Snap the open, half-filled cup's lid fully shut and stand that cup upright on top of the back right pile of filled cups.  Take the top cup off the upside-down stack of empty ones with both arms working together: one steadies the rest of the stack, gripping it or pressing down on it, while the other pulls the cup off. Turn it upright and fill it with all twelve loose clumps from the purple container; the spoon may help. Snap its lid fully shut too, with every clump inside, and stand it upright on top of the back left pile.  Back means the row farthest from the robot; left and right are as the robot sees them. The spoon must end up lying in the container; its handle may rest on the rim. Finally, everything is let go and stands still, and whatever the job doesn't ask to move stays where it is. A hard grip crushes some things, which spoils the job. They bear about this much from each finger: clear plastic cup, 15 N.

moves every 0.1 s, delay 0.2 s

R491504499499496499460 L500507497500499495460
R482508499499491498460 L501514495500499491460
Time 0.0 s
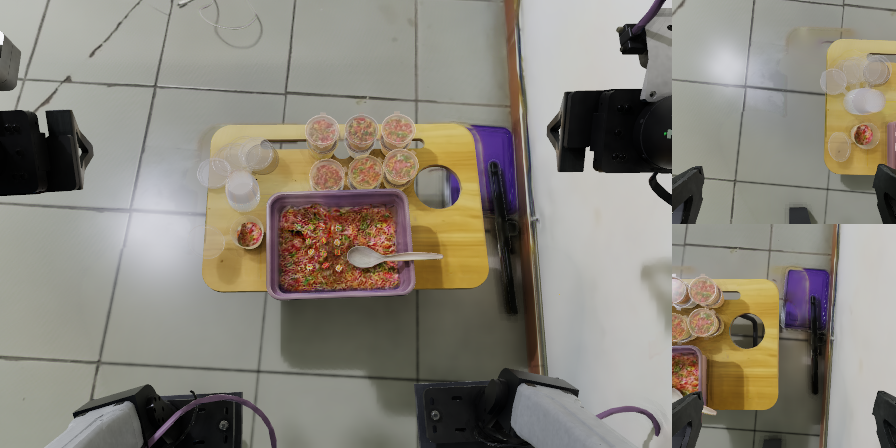C572 R568606312499587549600500503090 L429609304499589545600499506090

R470514497498486497460 L502523491500498485460
R463515496498482496460 L506526489501499481460
R471509496499485496460 L508517492503500483460
R471509497500485496477 L510516494504501482477
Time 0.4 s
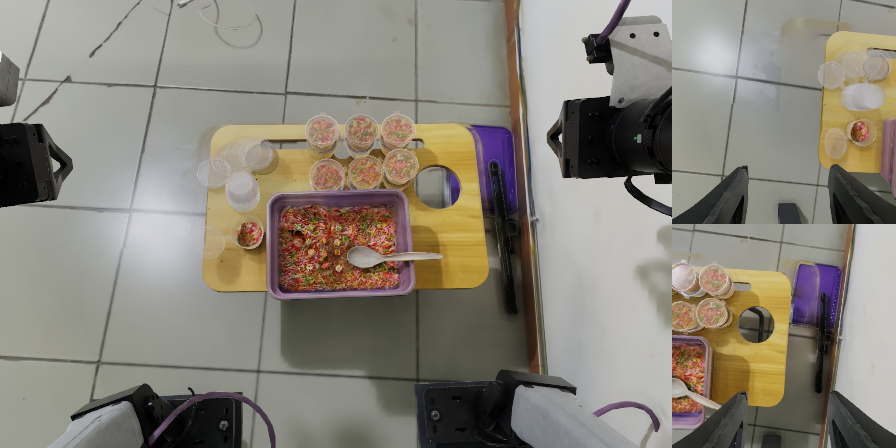C572 R561610312495589546599499512033 L428616302505591542599490510032

R469511497500483495500 L510517494505501481500
R470511496499484496500 L509517493504501482500
R469511496499483496500 L509518492504501481500
R468512497499483495500 L511518493505502480500
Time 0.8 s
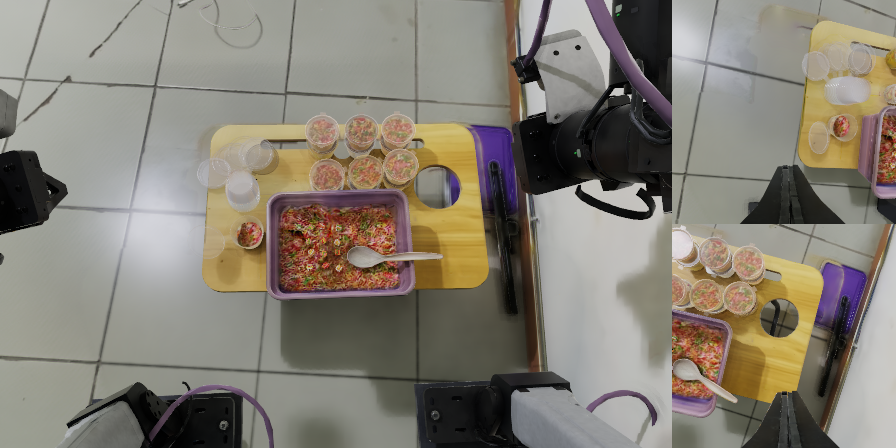C572 R550614311490590542595497530000 L428624298519589542595473515000

R470513497499484496500 L510517494505502482500
R469516498498483495500 L511518493504502481500
R467517499498482495500 L511520494505501479500
R470515499498484496500 L510519494504501480500
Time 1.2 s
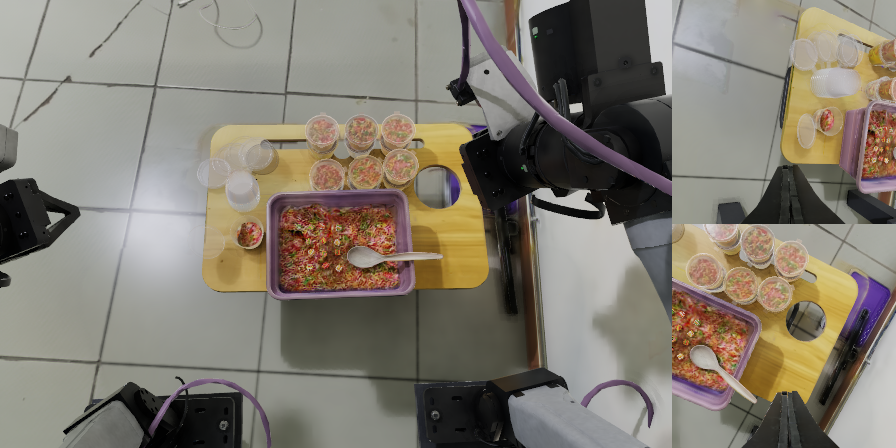C572 R539618309485591539588495546000 L428631295532584544589457517000

R468516499497483496500 L510520493503501479500
R467517498498482495500 L510519493504501479500
R469515498498483496500 L509517494504500481500
R468516497498482496500 L511519492504500479500
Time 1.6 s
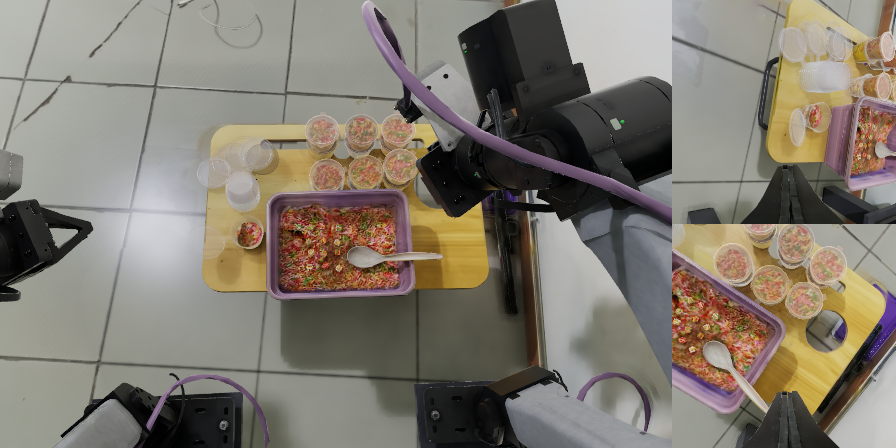C572 R529623308483593533579493561000 L429639293545576546579442519000

R467517498497482496500 L510518493505500478500
R469515497498483496500 L509515493505500480500
R467515497498482496500 L510516492505499479500
R464513497498481496500 L510516492505499479500
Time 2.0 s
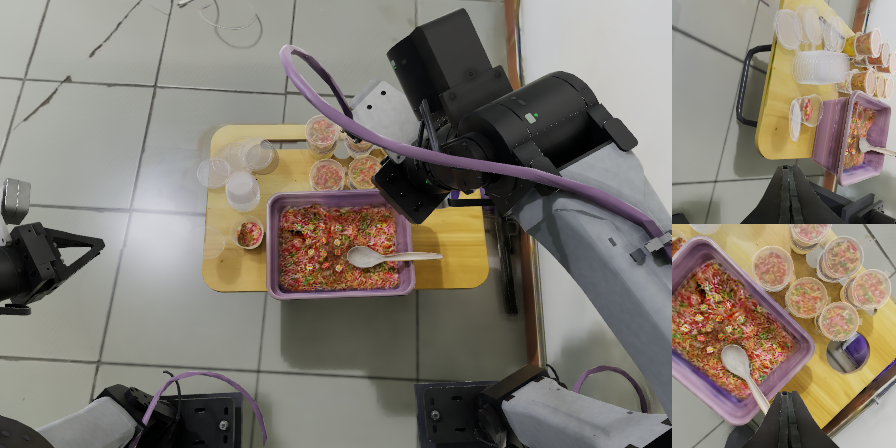C572 R518629307481594527566492575000 L429648290558567547566428521000

R468510498499483497500 L510513493504498480500
R465510499499482497500 L511516494504498479500
R464510499499481498500 L512517495505498479500
R466507499499482498500 L511516496504497480500
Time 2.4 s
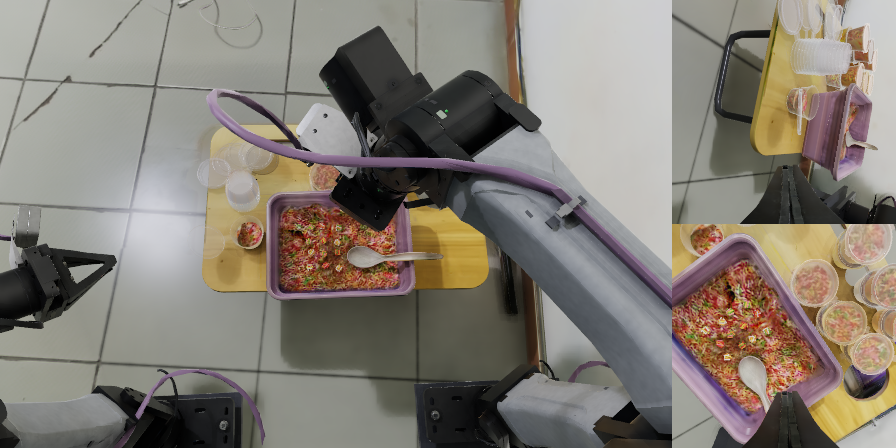C572 R508635306481596520552493585000 L430656287568555548552417521000

R464510498498481498500 L512519498504497479500
R463512497497479498500 L513521501504496479500
R467509497497482498500 L512518502504496481500
R465513496497482498500 L509508502503496487500
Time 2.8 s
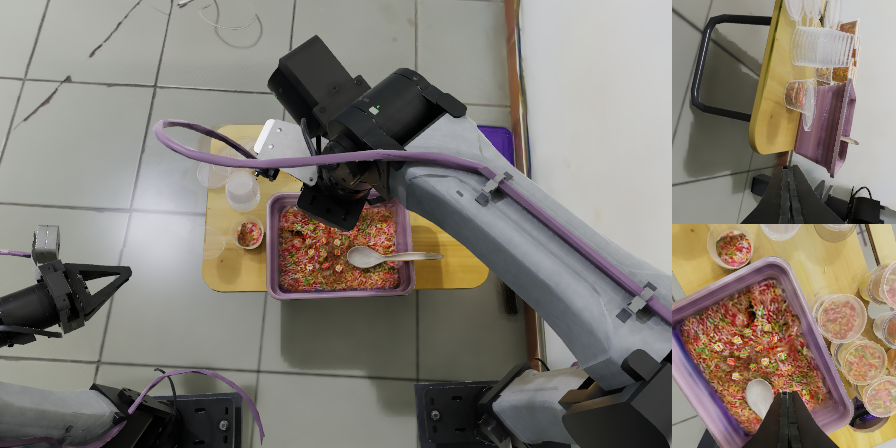C572 R498640305482597515536493593000 L432665285576541549536409521000

R465516495497482498500 L504496503504496493500
R468515494497483498500 L503490503503496495500
R467520495497486499500 L504490502501497494500
R467522495497488499500 L504490501500497493500
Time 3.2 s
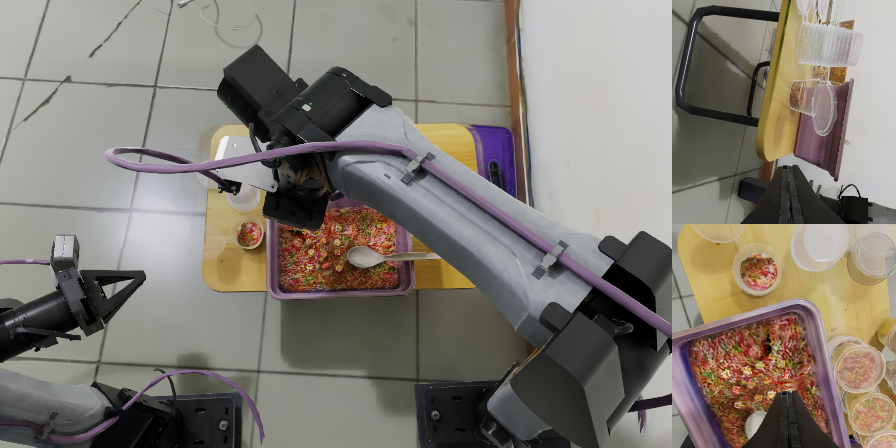C572 R487645305483598509520494598000 L434671285579533551527406519000

R466523496498490500500 L504490500499497493500
R472518496498492500500 L505491500499498493500
R476515497498493500500 L505492499498499494500
R479512498498494501500 L504495499498499495500
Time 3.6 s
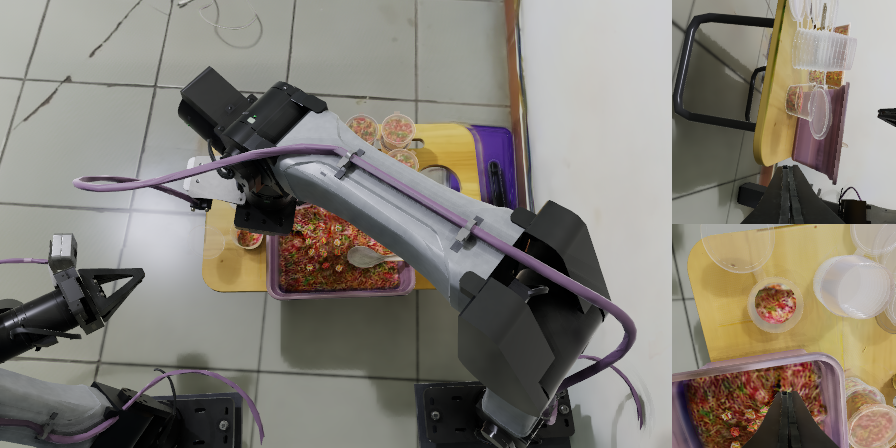C572 R478653304484599506509496600000 L434670286579532553526405518000

R480512498498494501500 L503497498498500497500
R483512496498494500500 L502499499
R486510495498494500500
R487507496498495500500
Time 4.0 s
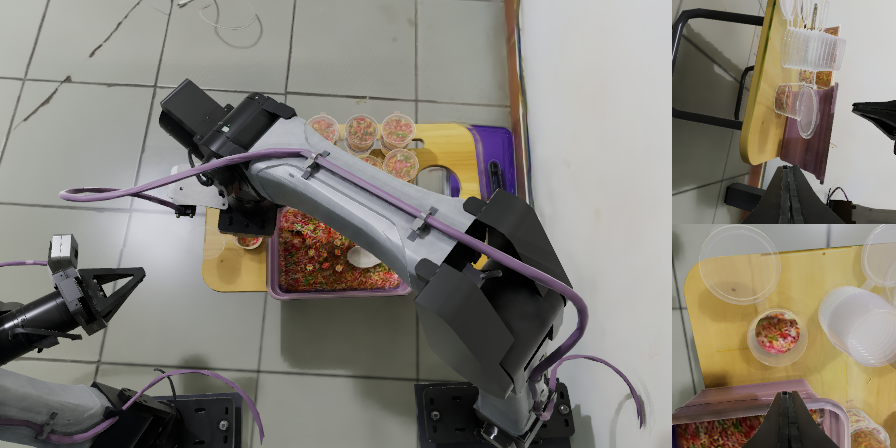C572 R472658304484599505505496600000 L435669286579529554521404519000

R489506496498495500500
R489506496498496500500
R490507495498496499500
R490507495498496499500
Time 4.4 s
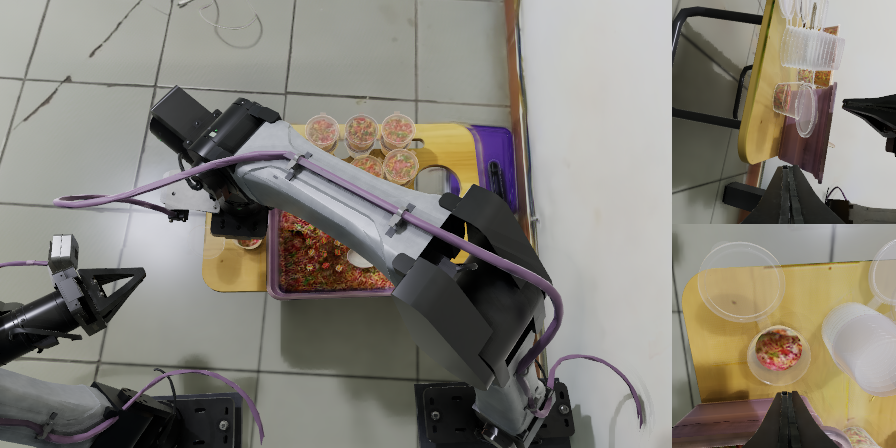C572 R469661304483599504502496600000 L435668286579528554521404519000

R492505496498496500500
R494503496498497500500
R496501496498497500500
R497501495498497499500
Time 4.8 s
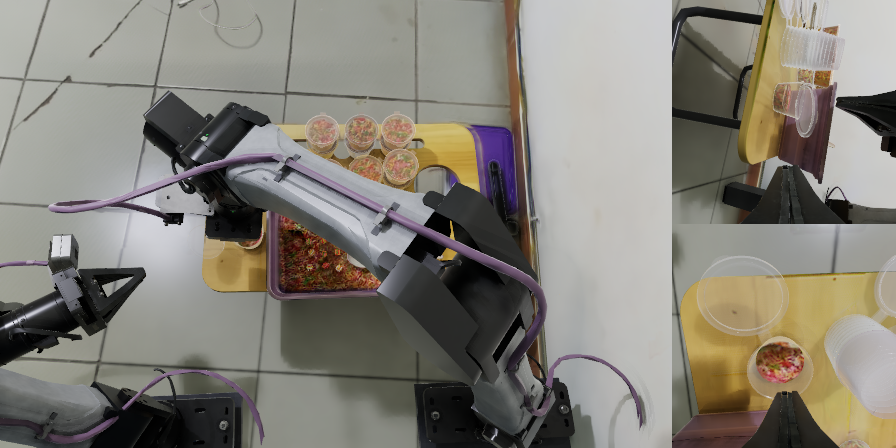C572 R467663304484599504500496600000 L435668286579528554521404519000

R497501495498498499500
R497501495498498499500
R499501495498498499500
R501501495
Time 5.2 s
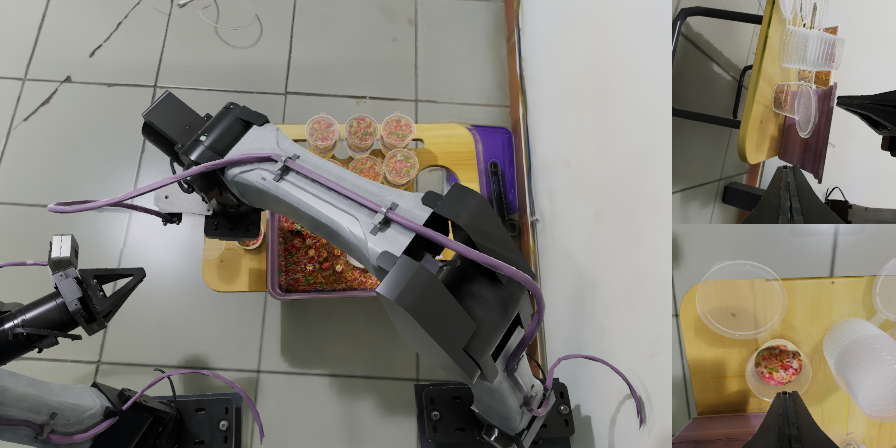C572 R466663304483598504500496600000 L435668286579528554521404520000

R502501497
hold
hold
hold
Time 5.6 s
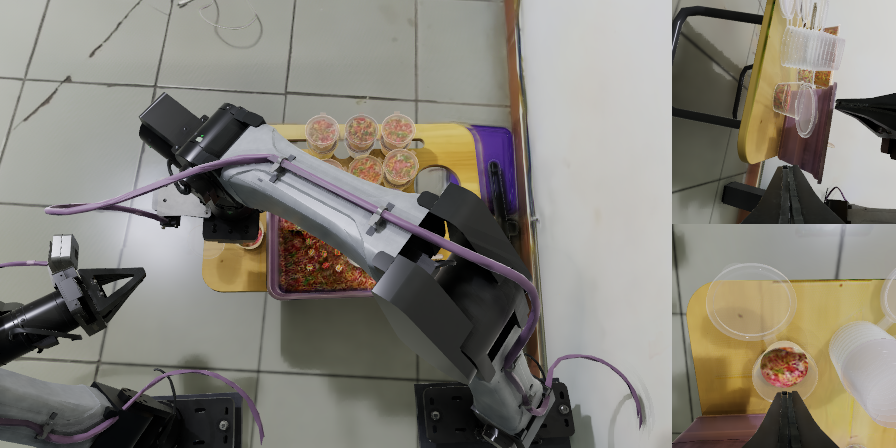C572 R466663303484599502498497600000 L435668286580528554521404520000

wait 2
R498511500498500498500
R496520499496500496500
R497521498496500496500
R501521496496500495500
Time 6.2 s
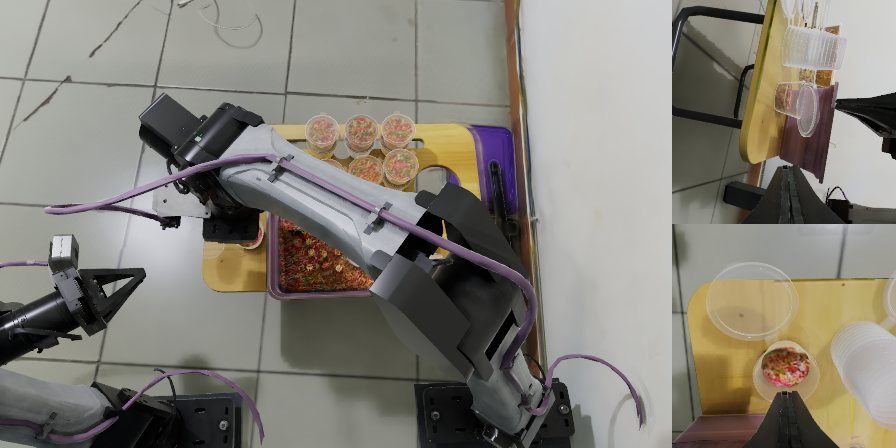C572 R466664303485599501498498600000 L435669286580529553521404520000

R504516496497501496500
R504514497497501496500
R503511498498501497500
R503510498498501497500
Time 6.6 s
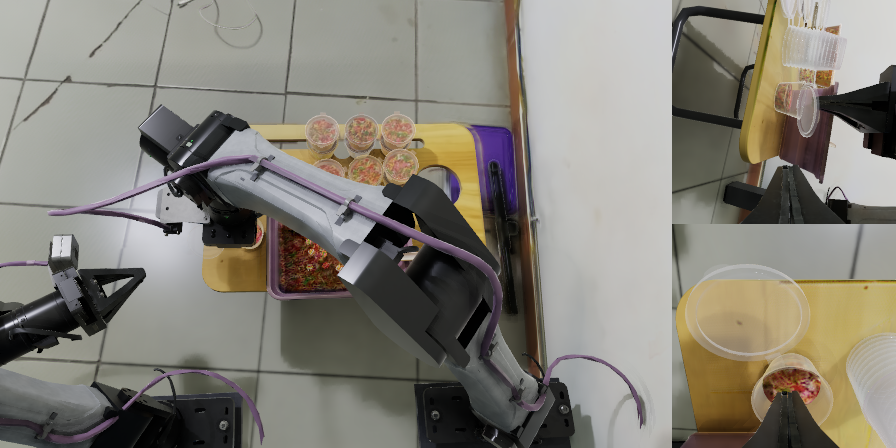C572 R466671302490599497497502600000 L435669286579529553521404520000

R503508498
R503508498498501498500
R503510498498501498500
R503512498498501497500
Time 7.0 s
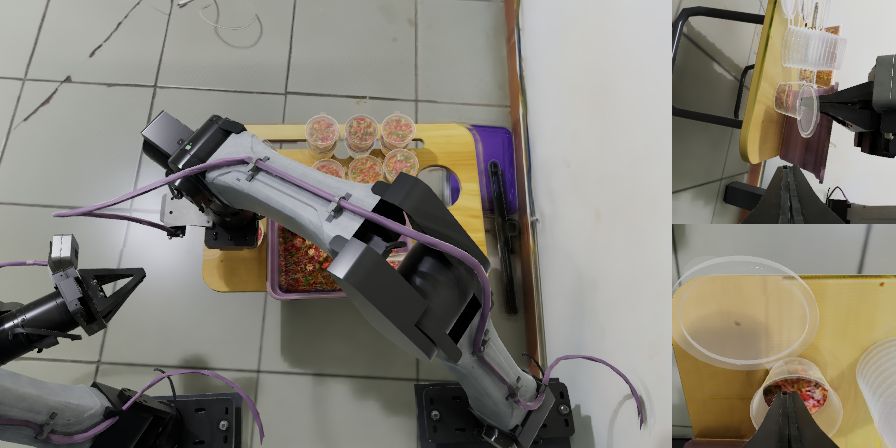C572 R466674302492600496497504600000 L435669286579529553521404520000

R504512498498501497500
R503507499
R502503499
hold
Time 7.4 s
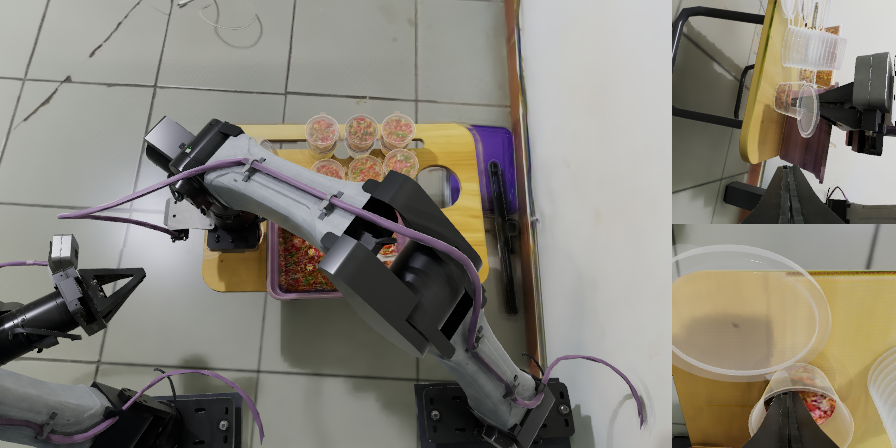C572 R467677301494600494497506600000 L435669286579529553521404520000

hold
R499501497498501501500
R496501495496501503500
R493501492494501505500
R491501491493501507500
R489501490493501507500
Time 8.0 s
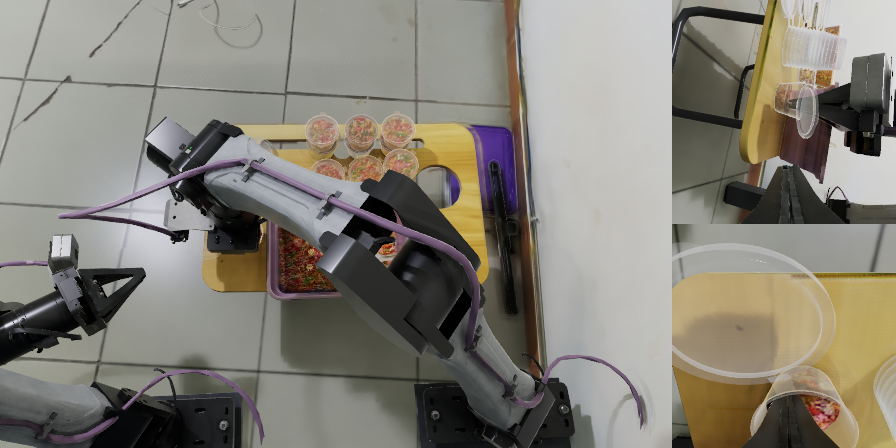C572 R466677301493599492497508600000 L435669286579529553521404520000

R488502489493501507500
R488503487495501505500
R487503486496501504500
R487504485497502503500
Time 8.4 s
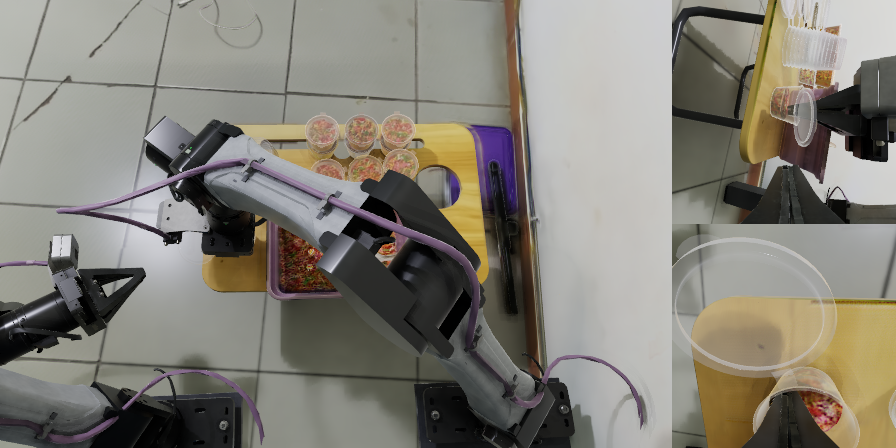C572 R463677298487598486496514599000 L435669286579529553521404520000

R487504486497502501500
R496504494498503500500
R503502502498503500500
R503491506500503502500
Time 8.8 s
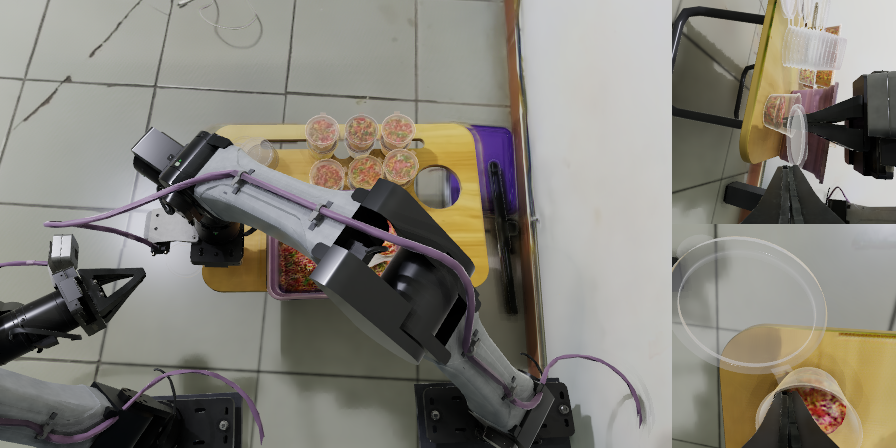C572 R459677294484597484495515599000 L435669286579529553521404520000

R500480506502502505500
R500473507504502508500
R499466508506502511500
R500463510510501516500
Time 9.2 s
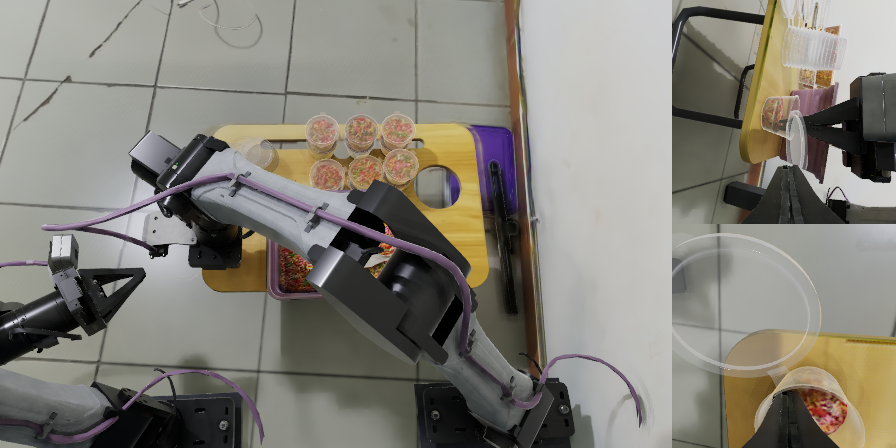C572 R459677293484597483494516599000 L435669286579529553521404520000

R500465513513500520500
R501469514515499523500
R498471517517498526500
R494476517514498521500
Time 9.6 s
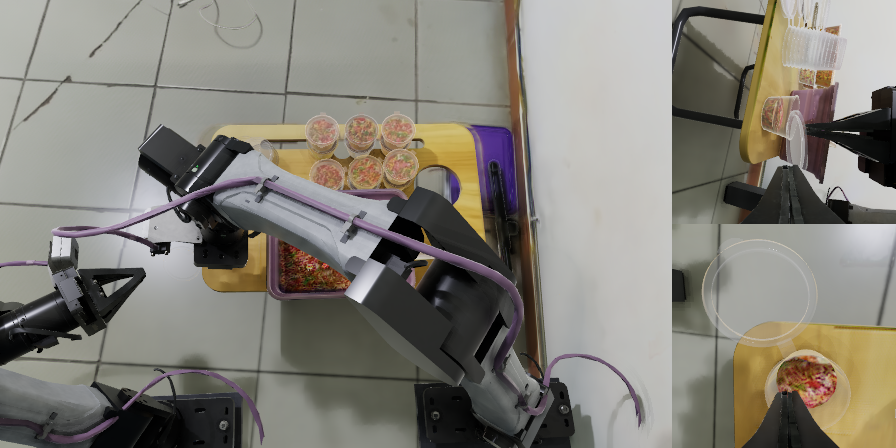C572 R460670294473596490493509599000 L435669286579529553521404520000

R490479515511498516500
R488482513508499511500
R494487509505500507500
R498489506503500505500
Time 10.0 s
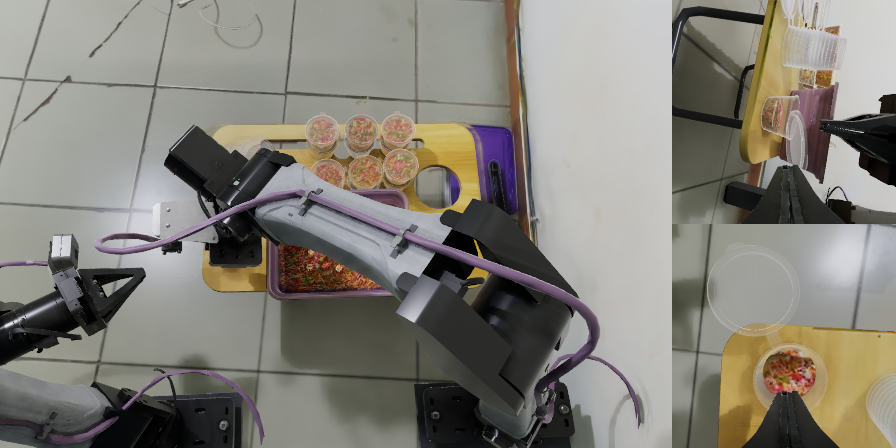C572 R461666296460592498491498600000 L435669286579529553521404520000

R499489505503501505500
R500490504502501504500
R500491503502501503500
R499495502
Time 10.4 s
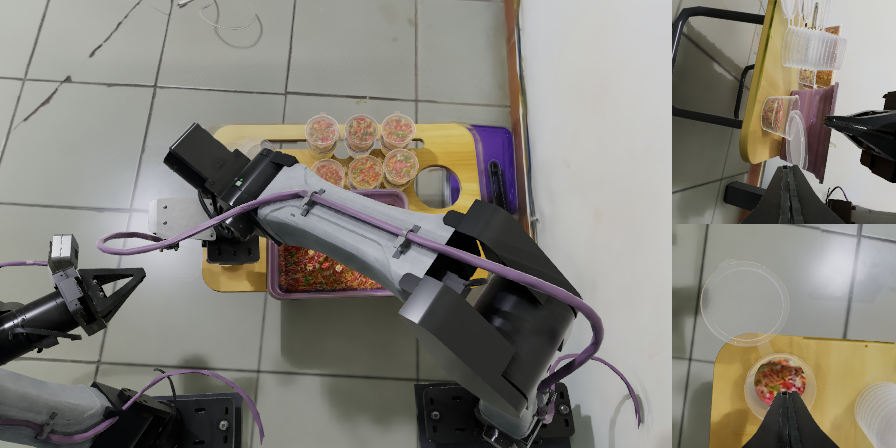C572 R460665297457590500491495599000 L435669286579529553521404520000

hold
R501503499
R502502499
hold
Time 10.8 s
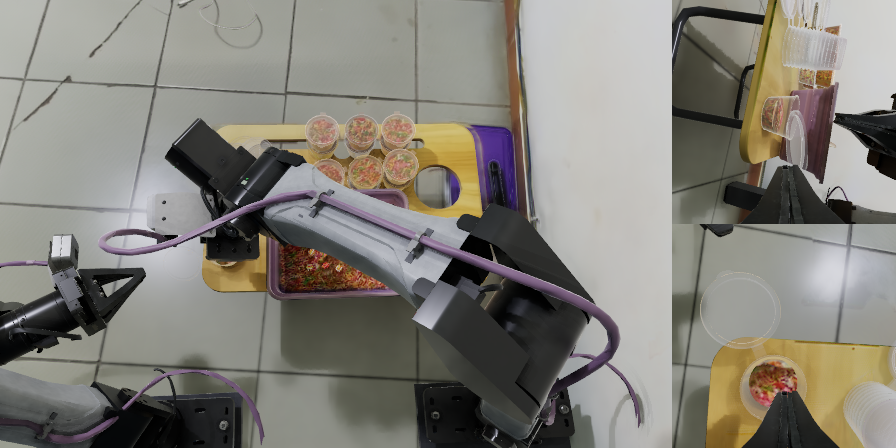C572 R459663298454589502491493599000 L435669286579529553521404520000

hold
R501501500499500499540 L503505499499501498500
R501501500499500500540 L507510498497502496500
R501501500499500500540 L510514498496503494500
R500501500500500499524 L511516498496504494500
R500501499500500499517 L508511499498503496500
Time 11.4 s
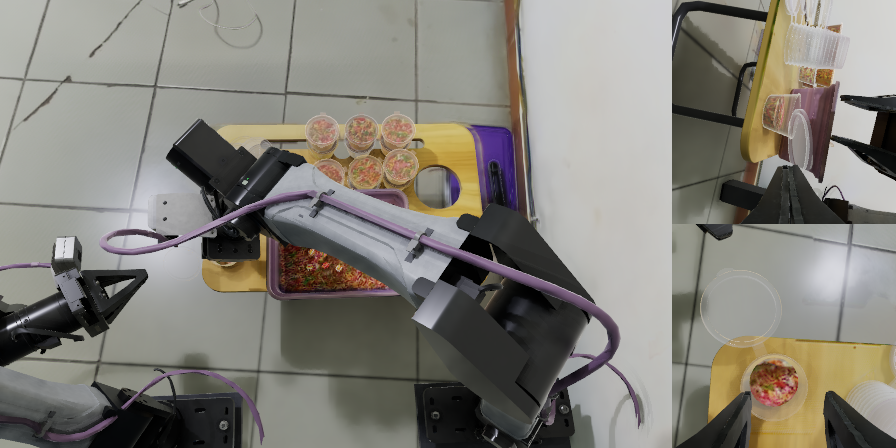C572 R459663298454589502491493599042 L436670285581527553518404522000

R500501499500500499506 L504506500
R497505498499495498500 L501502501
R494509497499490497500
R494516497498490496500
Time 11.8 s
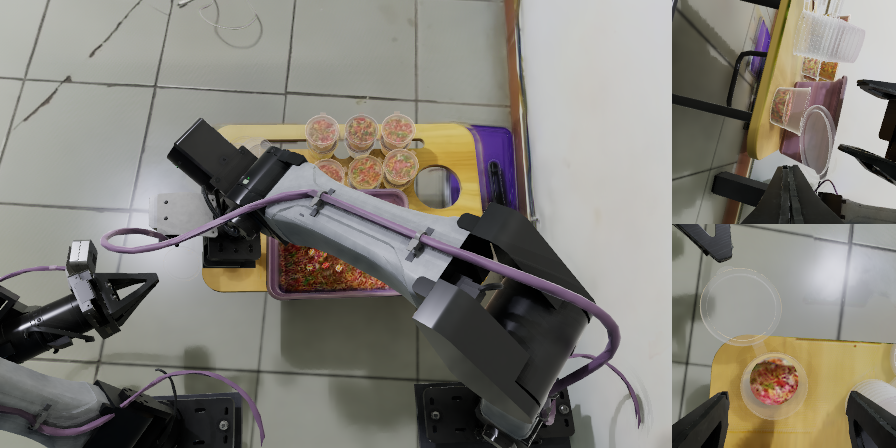C572 R460663298455589502491494599062 L438673285583525550514404524000

R496523496497493495500
R501526495496495494500
R501519496497497495500
R499516497497498496500
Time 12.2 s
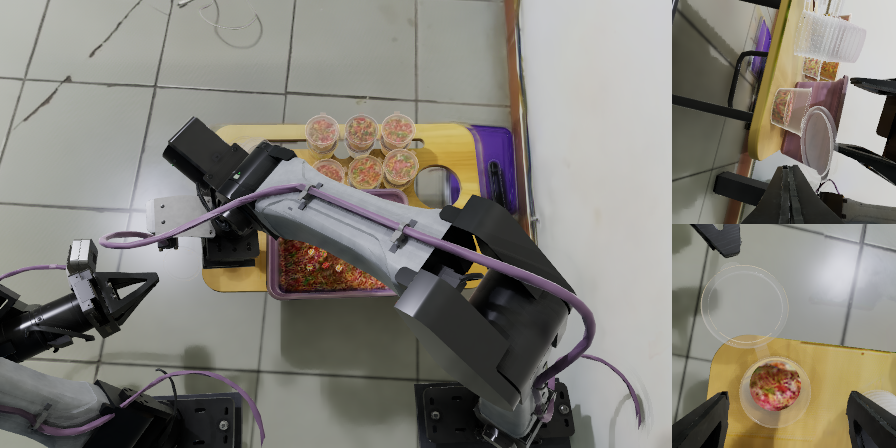C572 R459666297457590497485496599062 L438674285583525550515404524000

R498513498498498497500
R498514499498498498500
R499515499498498497500
R499516498498498497500
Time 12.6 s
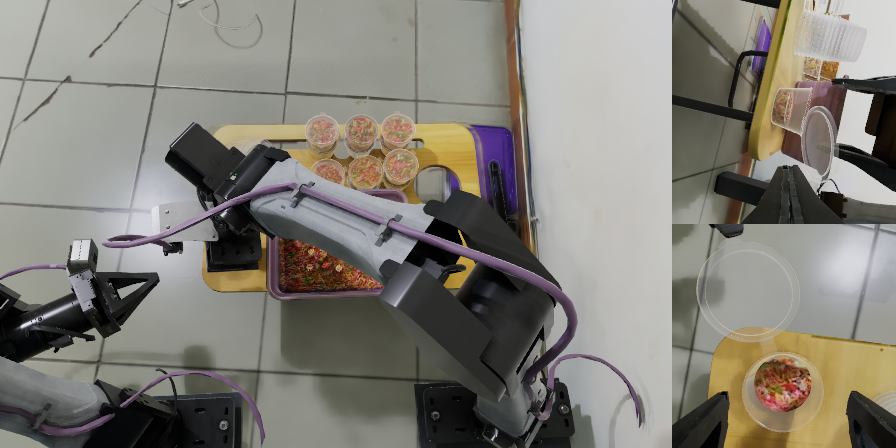C572 R460670297460592495484498599062 L439674285583525549515404524000

R499517498497499497500
R498514498498499498500
R498510499
R497508499
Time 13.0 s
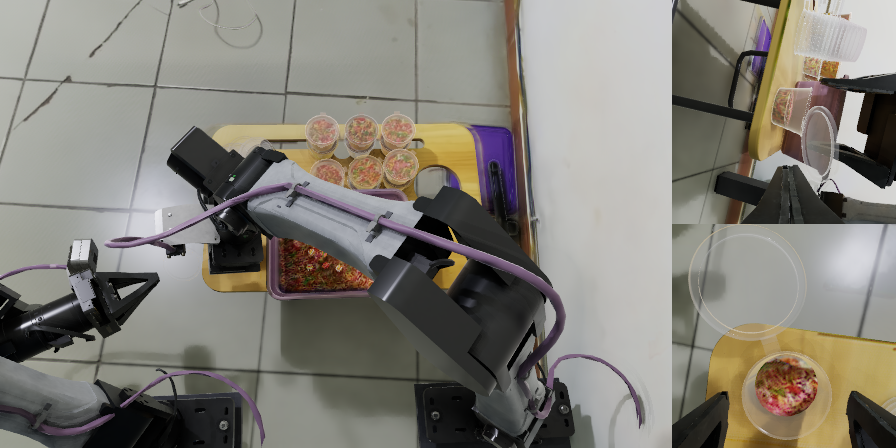C572 R461673296462592493484500599062 L439674285583525549515404523000

R497507499
R497507499
R497507499
R497506500
R497503501
R498500501
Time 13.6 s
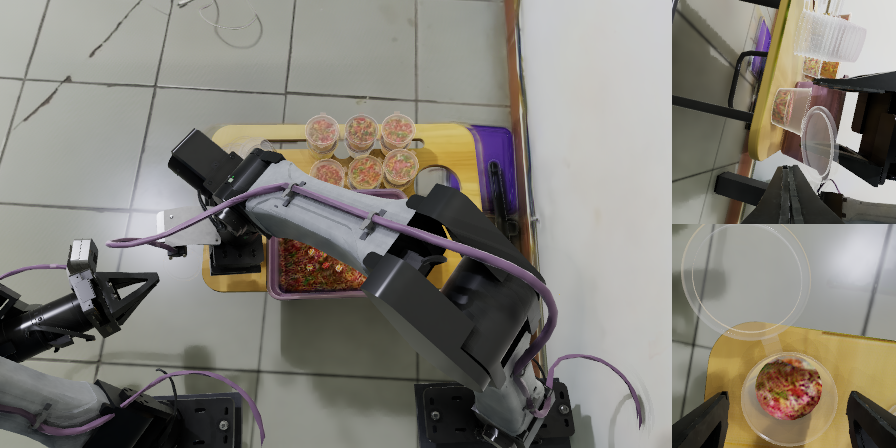C572 R461674296464593492484502599062 L439674285583525550515404523000

R498498501
hold
hold
hold
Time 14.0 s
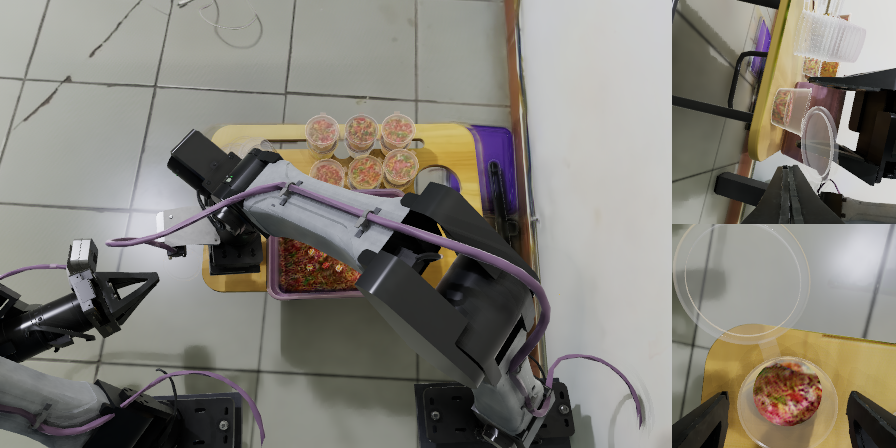C572 R460675296464593492483502599062 L439674285583525550515404523000

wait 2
R500500500500500500495 L500500500499500500509
R500500500500500500495
R500500500500500500495
R500500500500500500495
R500500500500500500495
R500500500500500500495
